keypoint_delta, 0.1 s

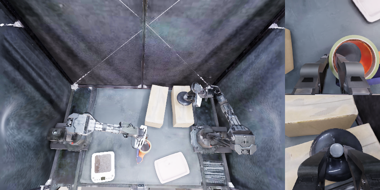R 329 943 434, -72 67 21, 29 1 96, 25. L 47 1074 149, 30 95 -9, -29 0 -96, 11. Camera 1143, 2 90 43, 100 -2 0

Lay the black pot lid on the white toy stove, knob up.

R500500500507500523493500476 L505499500506499509500499489
